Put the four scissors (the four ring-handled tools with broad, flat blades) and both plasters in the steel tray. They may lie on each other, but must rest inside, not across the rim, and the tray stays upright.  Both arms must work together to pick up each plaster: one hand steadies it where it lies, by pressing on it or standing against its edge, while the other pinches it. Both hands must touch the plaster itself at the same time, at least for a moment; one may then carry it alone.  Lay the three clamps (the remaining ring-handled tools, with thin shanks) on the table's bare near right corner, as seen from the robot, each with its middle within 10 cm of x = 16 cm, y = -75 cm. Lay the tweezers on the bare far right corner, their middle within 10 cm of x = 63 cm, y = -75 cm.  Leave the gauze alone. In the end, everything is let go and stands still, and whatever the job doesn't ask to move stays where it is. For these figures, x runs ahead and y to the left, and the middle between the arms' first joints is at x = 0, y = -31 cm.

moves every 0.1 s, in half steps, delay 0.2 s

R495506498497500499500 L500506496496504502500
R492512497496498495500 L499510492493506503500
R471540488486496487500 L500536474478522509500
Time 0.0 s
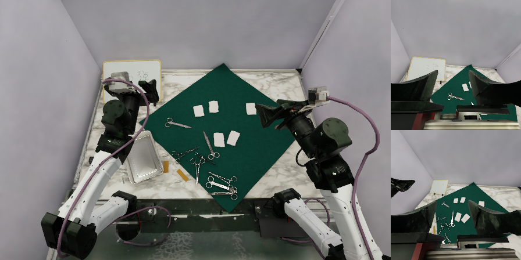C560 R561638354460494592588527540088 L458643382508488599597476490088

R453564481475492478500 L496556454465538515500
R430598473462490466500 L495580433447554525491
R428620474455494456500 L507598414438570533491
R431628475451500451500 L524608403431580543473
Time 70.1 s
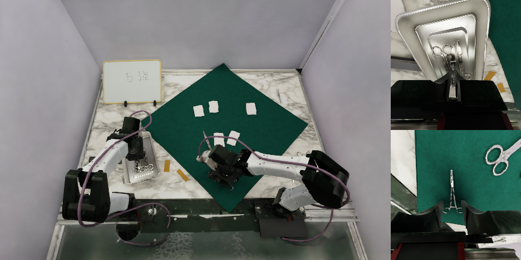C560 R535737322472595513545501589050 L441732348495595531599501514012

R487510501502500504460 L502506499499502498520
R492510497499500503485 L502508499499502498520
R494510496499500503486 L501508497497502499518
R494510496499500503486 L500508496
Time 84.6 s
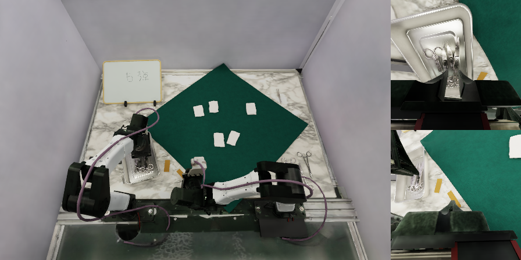C560 R492728327471545585594529516000 L447731350495595531599501513030

L500400500
L515388496501494497500
L529398481497486497500
L571452443481466497500
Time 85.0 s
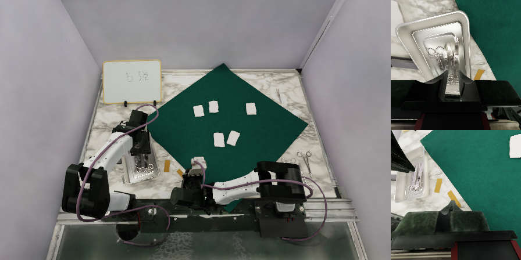C560 R492728326471545584594529517000 L447723352495595532599501513030

L609494419468448496500
L642522404462428492508
L650532403459410491508
L631532415467406490507
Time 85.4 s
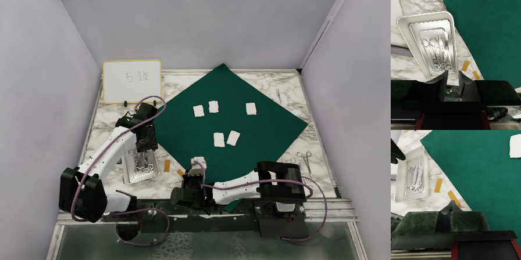C560 R492728326471545584594529517000 L460714348495596527597498524031

L615530429474410490500
L576540450483430490500
L549552466488450492500
L522558480492468497500
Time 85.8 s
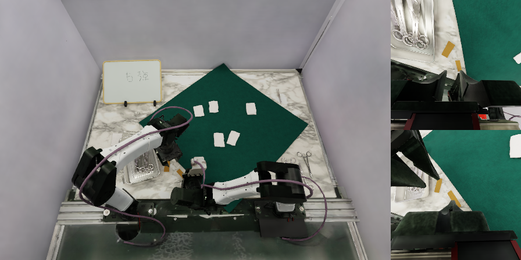C560 R492728326471545584594529517000 L481720337493599510584500555038

L509564481493482499500
L503554481494490501500
L504542483
L502526484
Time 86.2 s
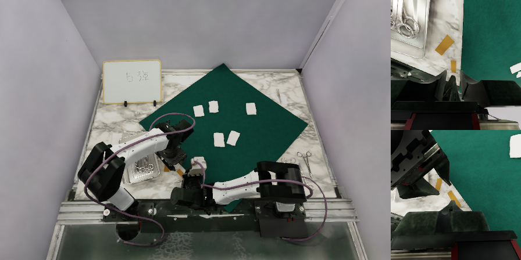C560 R492728326471545584594529517000 L484727335494600506573501568038

L500518480
L497514477494502502500
L494514476493502503500
L493514475493502503500
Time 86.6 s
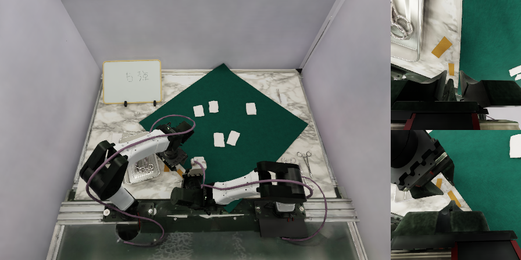C560 R492728326471545584594529517000 L485729336495600507572499570038

L493514473493502503500
L494512476493502503500
L496506485
L499500494
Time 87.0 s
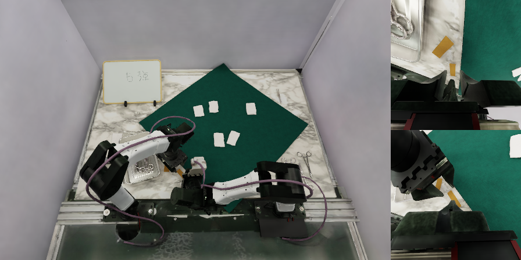C560 R492728326471545584594529517000 L484731334494600506572500569038

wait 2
R499500503 L496502500
R497500503 L493506499500498500500
R495502504 L493516499
R495506504 L496526502
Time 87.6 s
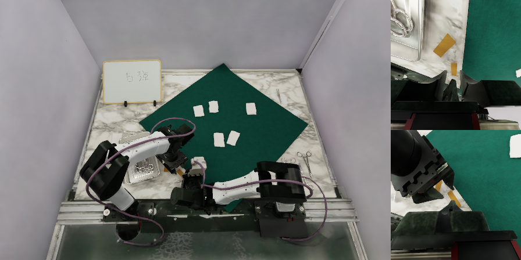C560 R492728326471545584594529517000 L484731333494600504572501569038

R495516504 L501526506
R493526505 L504526509
R493528505 L504522509
R498528505 L504518509
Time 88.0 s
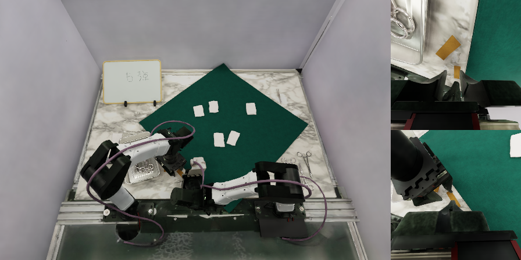C560 R492730326472546584595528517000 L483735332493600503572503569038

R500522504 L504516509
R504520505 L504514509
R504520505 L503510507
R507520506 L501510506
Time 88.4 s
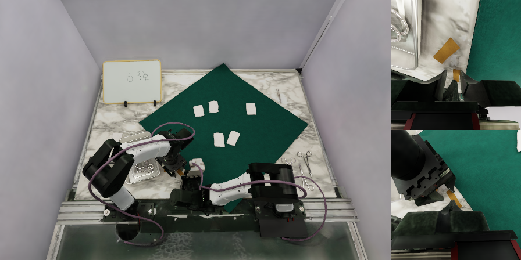C560 R491733326471545584594529517000 L483737332494600503572502569038

R509516505 L501510508
R509512505 L501510508
R511512506 L502510506
R511512506 L502510506
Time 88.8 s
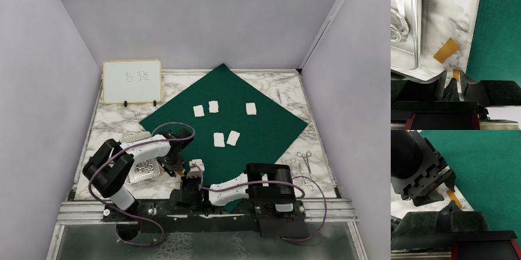C560 R490734326470545584594530517000 L483737332494600503572502569038

R513512505 L502510506
R513512505 L501510508
R512512503 L501510508
R512512503 L501510508
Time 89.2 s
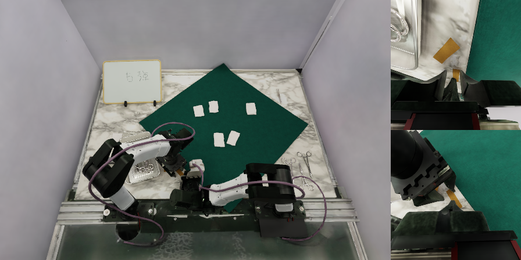C560 R490734326470544584594531517000 L483737332494600503572502569038

R512512502 L501510508
R511512500499500494500 L502510506
R510510498499498494500 L502510506
R510510498499498494500 L502510506
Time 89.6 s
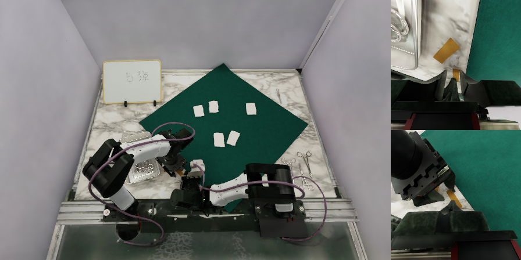C560 R490734326469544585593532517000 L483737332494600503572502569038

R511510500499498494500 L501510508
R510510498499498492500 L501510508
R510510498499498492500 L501510508
R510510498499498492500 L501510506
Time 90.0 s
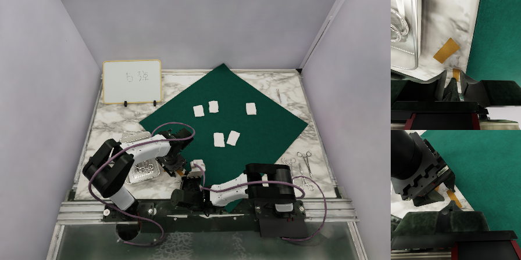C560 R490734327469543585593533517000 L483737332494600503572502569038

R510510498499498492500 L502510506
R508510499499498492500 L502510506
R508510499499498494500 L501510508
R508510499499500494500 L501510508
R508508499499500494500 L501510508
R508508499498500494500 L502510506
R508508499 L502510506
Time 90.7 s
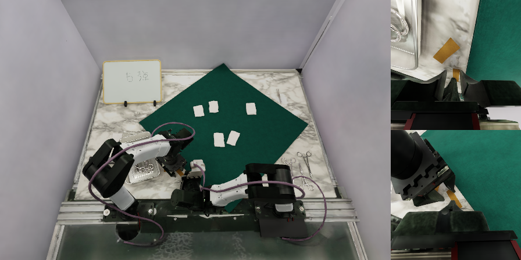C560 R490734327469543585593533517000 L483737332494600503572502569038

R508508499 L503510507
R506508499 L501510508
R508508499 L501510508
R508508499 L501510508
R506508499 L502510506
R508510499 L506508508
R506512499 L508506514
R508512499 L508508514502498499493
R508512499 L508508514502498499493
R506510499 L508510514502498499472
R508512499 L504510509501500502477
R508512499 L501508508499500503483
R506512498 L498508505499500503493
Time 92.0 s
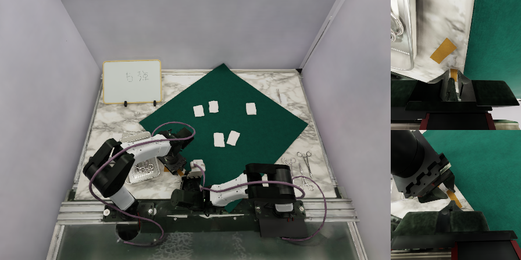C560 R490734327469543585593533517000 L485737333495600505572500570021

R506508498 L498508505499500503493
R506506498 L498508505499500503493
R506496498 L497508503
R506488498 L497508503
R506480498 L497508503
R504472498 L497508503
R499462494 L497508503
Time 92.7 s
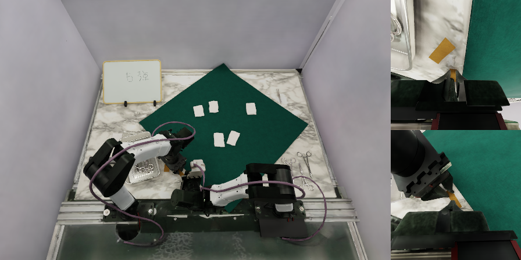C560 R490734327470544585593531517000 L485737333496600505572500570016

R495450489 L497508503
R492402466501500508500 L497496503
R490354446501502513500 L497486503
R480312428501502523500 L498436505
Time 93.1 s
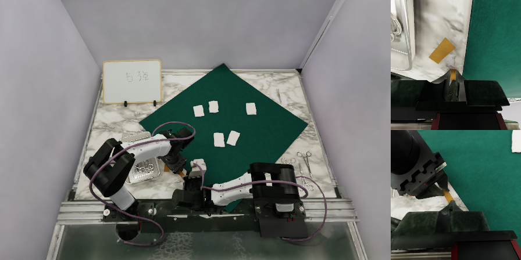C560 R495734326473548584596522518000 L485737333496600505572500570016

R468282420502506536500 L498386505
R475318446505510537500 L489340515
R488368472507514532500 L476314519504502498490
R492414497509514527500 L429352526501506502490
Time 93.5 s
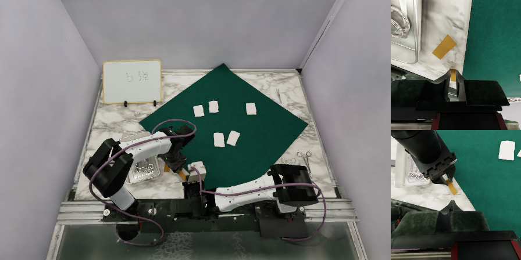C560 R495717314472552581596518522000 L485731334494600503572502570016

R483428507509514531500 L388402533496510506490
R466424506509512537500 L353456543491516510490
R454420504510510544500 L347480550492524508490
R449420502510508544500 L355486562499530503490
